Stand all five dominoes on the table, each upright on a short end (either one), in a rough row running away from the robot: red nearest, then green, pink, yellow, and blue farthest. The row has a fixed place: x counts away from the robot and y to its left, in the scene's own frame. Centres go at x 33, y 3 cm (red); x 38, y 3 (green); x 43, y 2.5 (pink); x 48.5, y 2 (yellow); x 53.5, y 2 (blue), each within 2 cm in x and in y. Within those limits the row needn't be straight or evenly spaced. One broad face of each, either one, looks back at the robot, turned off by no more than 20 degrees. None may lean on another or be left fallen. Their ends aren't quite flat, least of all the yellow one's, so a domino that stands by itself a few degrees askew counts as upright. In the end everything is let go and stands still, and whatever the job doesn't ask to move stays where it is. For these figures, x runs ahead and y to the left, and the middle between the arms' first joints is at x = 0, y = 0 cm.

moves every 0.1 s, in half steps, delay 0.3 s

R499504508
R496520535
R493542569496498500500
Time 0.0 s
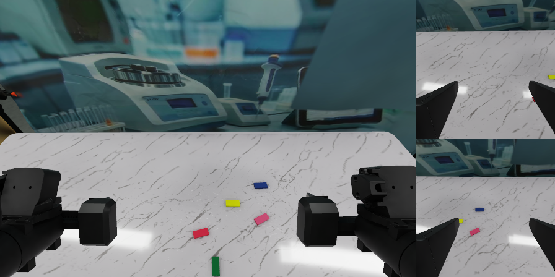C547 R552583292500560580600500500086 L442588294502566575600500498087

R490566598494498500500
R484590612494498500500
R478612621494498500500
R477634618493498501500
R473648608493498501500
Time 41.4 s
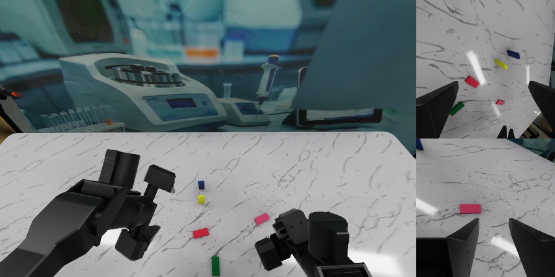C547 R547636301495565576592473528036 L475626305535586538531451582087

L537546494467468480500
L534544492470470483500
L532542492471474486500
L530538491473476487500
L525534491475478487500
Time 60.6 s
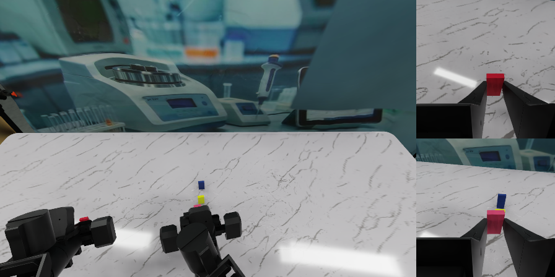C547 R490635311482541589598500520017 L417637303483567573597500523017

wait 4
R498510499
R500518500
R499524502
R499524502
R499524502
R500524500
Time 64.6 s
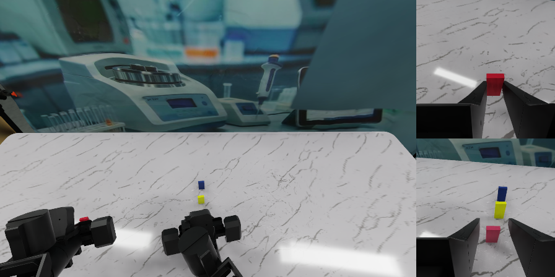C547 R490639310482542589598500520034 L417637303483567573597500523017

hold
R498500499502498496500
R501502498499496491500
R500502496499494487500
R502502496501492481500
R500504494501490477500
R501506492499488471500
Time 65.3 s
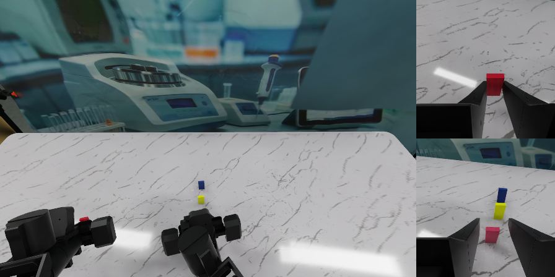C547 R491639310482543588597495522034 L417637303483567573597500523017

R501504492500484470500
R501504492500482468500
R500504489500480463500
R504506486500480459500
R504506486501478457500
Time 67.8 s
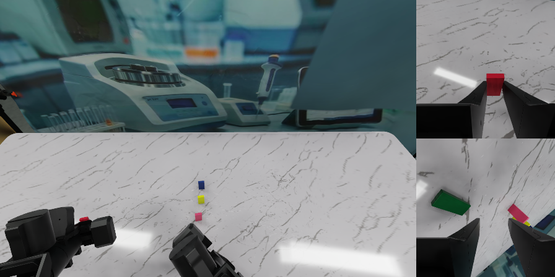C547 R499644289492579561425454548034 L417637303483567573597500523017

R510500480495466470500
R510498482494468472500
R509500484496470474500
R509500484497472477500
R506500485495474481500
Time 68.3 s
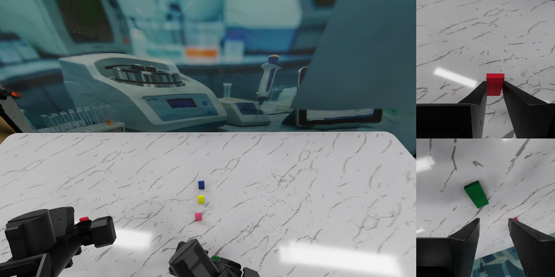C547 R502644284495583555405480523034 L417637303483567573597500523017

R505498487496478483500
R506498492497482486500
R505500493498486488500
R502500494498490490500
R502500496498494495500
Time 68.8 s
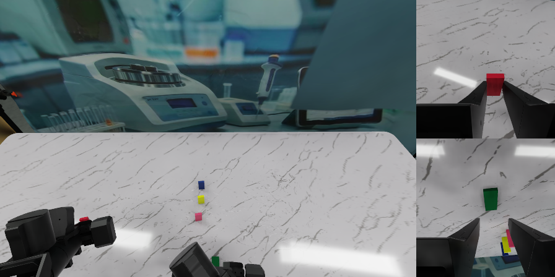C547 R503643281497586552400495503034 L417637303483567573597500523017

hold
hold
hold
hold
hold
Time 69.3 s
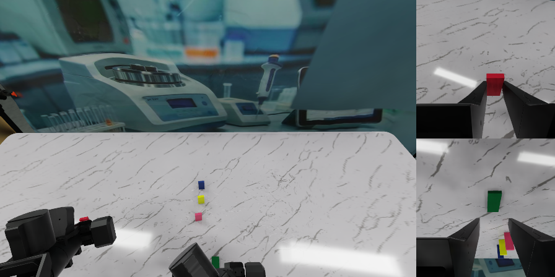C547 R503643280499587550400500498034 L417637303483567573597500523017

R497510501
R497518501
R499524502
R499524502
R500526500
R501526498
R500520500
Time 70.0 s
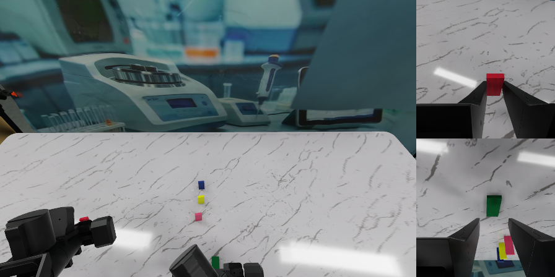C547 R503647280498586550400499498034 L417637303483567573597500523017

R502516501
R502514501
R501514498
R503508499
R502506501
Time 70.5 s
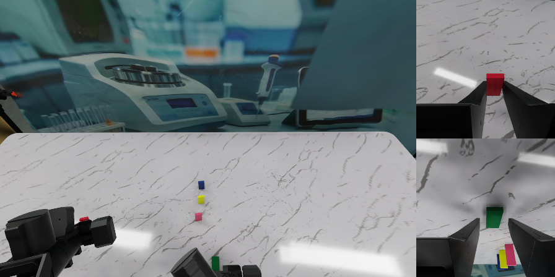C547 R503652280498586550400499498034 L417637303483567572597500523017

R500504500500502500492
R500504500500502500492
R502502501500500500488
R500500500500500500495
R501500498501500498489
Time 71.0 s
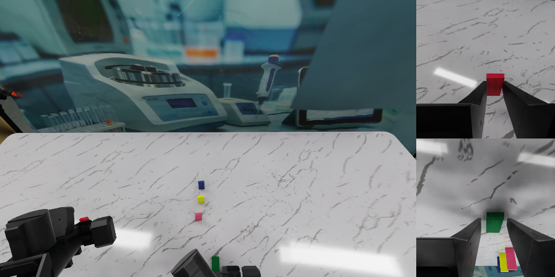C547 R503653280499586550400500498023 L417637303483567572597500523017

R500500500500500500494
R500500500500500500495
hold
R500494500
R501492498
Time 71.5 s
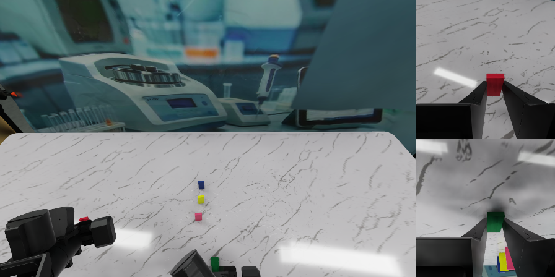C547 R503653280499586551400499498017 L417637303483567572597500523017

R500482500500500500506
R499476502
R499472502
R500474500
R501474498
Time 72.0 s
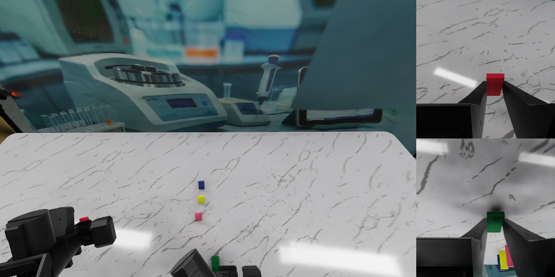C547 R503650280499586550400500498017 L417637303483567572597500523017

R501472498
R502482501
R500494500
R500500500
hold
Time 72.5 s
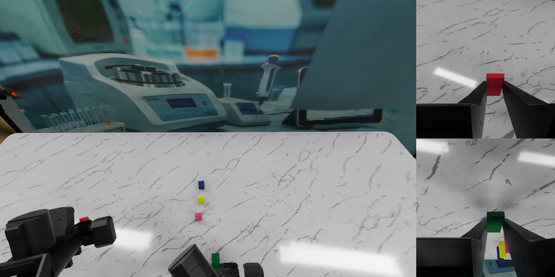C547 R503644280499586550400500498017 L417637303483567572597500523017

hold
R499500502501504503500
R499500502501508507500
R496500505502512510500
R496500505502516512500
R495500507503520514500
R494500508503522519500
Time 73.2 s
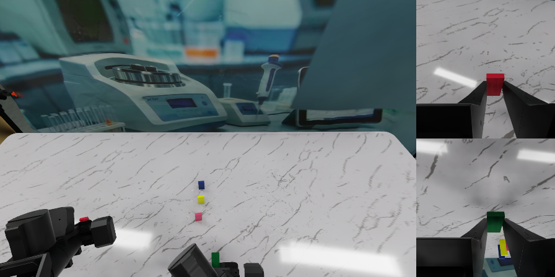C547 R503644281498586551400496503017 L417637303483567572597500523017

R494502510504526521500
R494502510503530523500
R491500511504532526500
R491500511504532528500
R490500513505534530500
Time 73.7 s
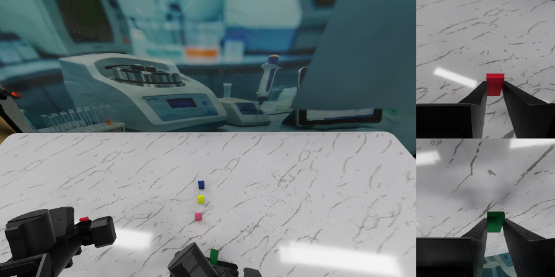C547 R501644283496584554405480523017 L417637303483567572597500523017

R493500512504538532500
R490500513505540535500
R490502513504540536500
R492500514504540538500
R490500513503540540500
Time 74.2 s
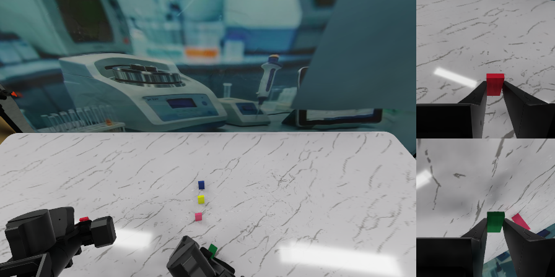C547 R499645286492580560424456549017 L417637303483567572597500523017

R490500513502542542500
R490498513501542544500
R492498514501542544500
R492498514501542546500
R490498513502540546500
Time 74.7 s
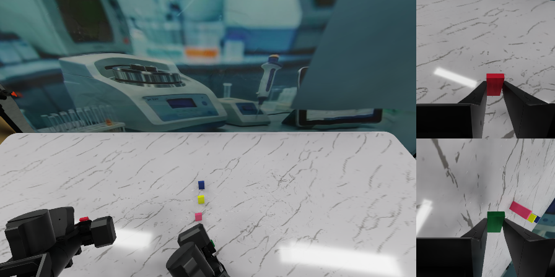C547 R497645289488574566465435567017 L417637303483567573597500523017

R490498513502540546500
R493498512501540546500
R493496512500538548500
R494498510500536548500
R492496510500534548500
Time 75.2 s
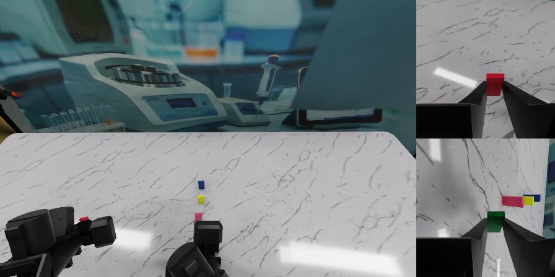C547 R494644292485568572518430570017 L417637303483567573597500523017

R494498510499534545500
R494494510499532545500
R494494508497530544500
R495494511498530542500
R494496508498528540500
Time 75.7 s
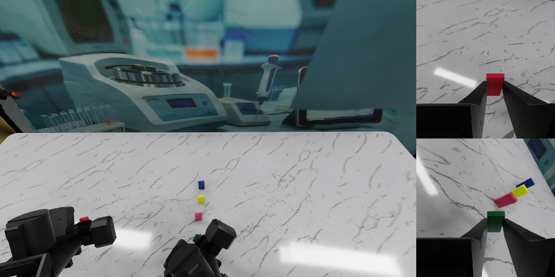C547 R492643294482561577563447557017 L417637303483567573597500523017

R495496507499526539500
R495496507498522536500
R496496505497520533500
R498496506498518532500
R498498504499516528500
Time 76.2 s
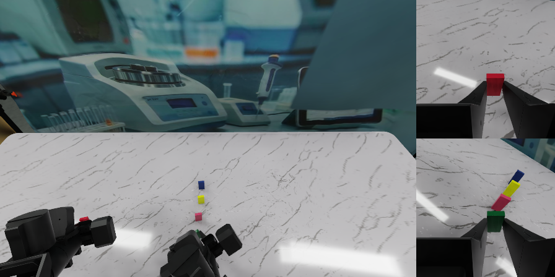C547 R490642297480556581588474540017 L417637303483567573597500523017

R498500504499514523500
R497498503498512521500
R499498502498510516500
R499498502500506511500
R499500502500504506500
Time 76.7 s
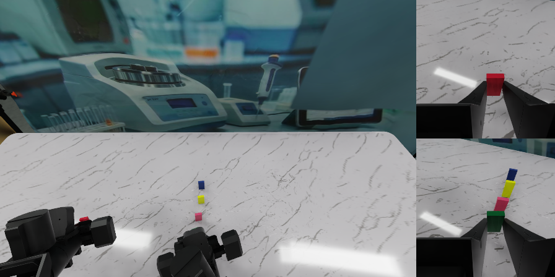C547 R489642298479552583596495527017 L417637303483567573597500523017

hold
hold
hold
hold
hold
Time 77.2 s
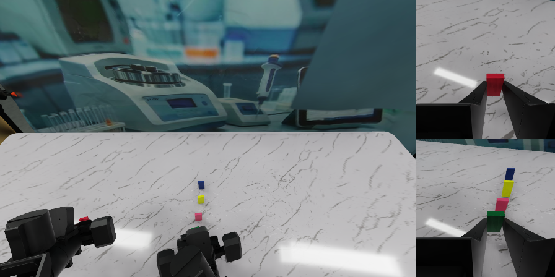C547 R489641298479551583597500524017 L417637303483567573597500523017

R500510500
R500520500
R500528500
R500528500
R500516500
R500510500
R500510500
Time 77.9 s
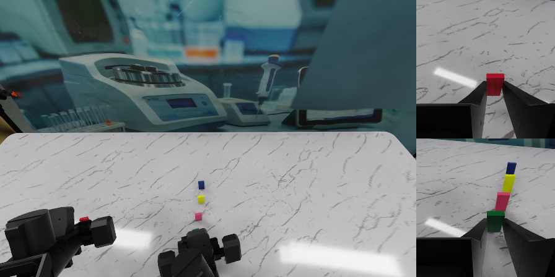C547 R489646298479551583597500524017 L417637303483567573597500523017

R500510500
R502508501
R500508500
hold
R500502500500498500514
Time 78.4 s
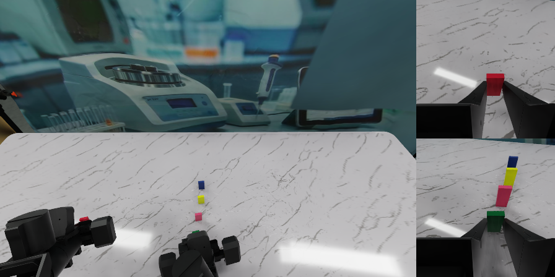C547 R489648298479551583597500524017 L417637303483567573597500523017

hold
R500502500498500499496
R500500500500500500487
hold
R500500500500500500505
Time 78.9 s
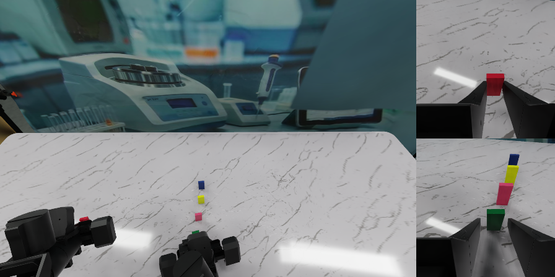C547 R489649298479552583597501525020 L417637303483567573597500523017

R502500501500500500513
R500500500500500500512
R500492500500500500507
R500488500
R500478500500500500505
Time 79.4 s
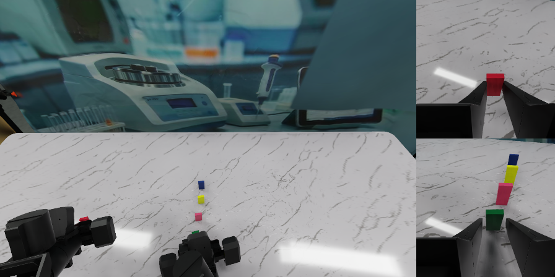C547 R489649298479551583597501524032 L417637303483567573597500523017

R500472500
R499478502
R500478500
R503474499
R500478500
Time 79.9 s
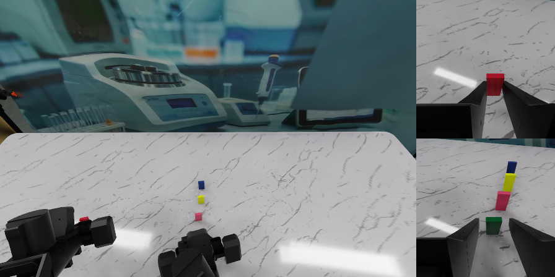C547 R489644298479552583597500524036 L417637303483567573597500523017

R500492500
hold
hold
hold
hold
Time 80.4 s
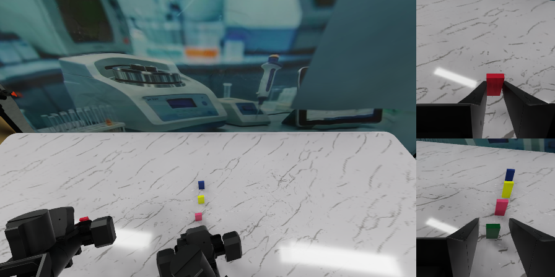C547 R489641298479552583597500524036 L417637303483567573597500523017

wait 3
R513496505499500497500
R547484522495504496500
R594470539492510494500
R635456545489514495500
R661448534486516496500
R672442518486516496500
R666444496487516499500
R646450478490514502500
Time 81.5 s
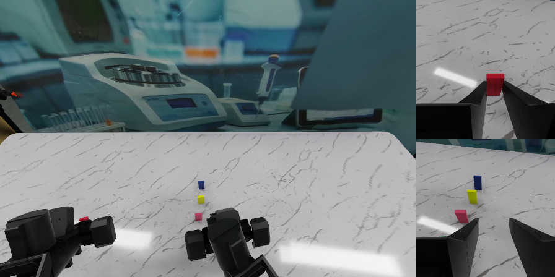C547 R514632306488559580599499515036 L417637303483567573597500523017

R609460472492510503500
R563476479495506502500
R524490490
R505498498
hold
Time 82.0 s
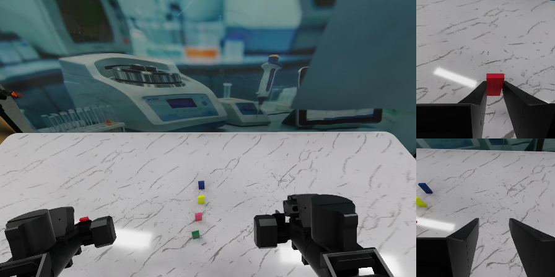C547 R546621302496565576600501505036 L417637303483567573597500523017

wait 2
L507502503
L530506506502506501500
L560510512504510502500
L590514513506516502500
L611518509507518503500
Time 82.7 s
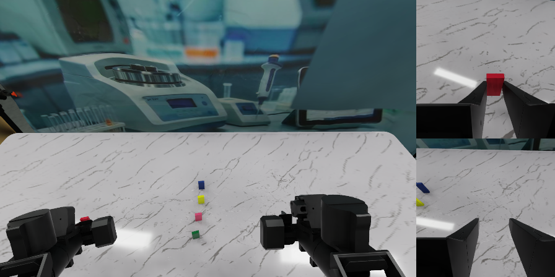C547 R547621302496565576600501504036 L419637303483566573598501522017

L629518502509522504500
L640518491510522502500
L646516478513524501500
L644516462513524499500
L635512452512524496500
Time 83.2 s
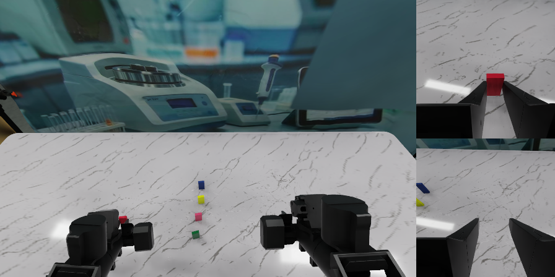C547 R547621302496565576600501504036 L448641305495561579600503504017

L621512444510524496500
L601508445510520496500
L582506448509516495500
L558504459507512494500
L532502474503508497500
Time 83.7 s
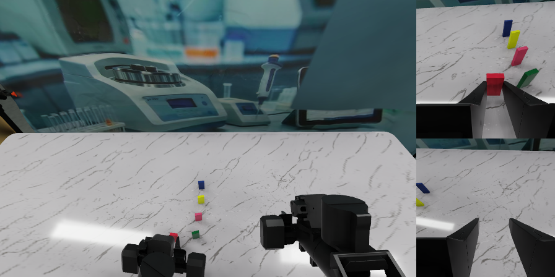C547 R547621302496565576600501504036 L480644293513552585599502483017

L513502490
hold
hold
hold
hold
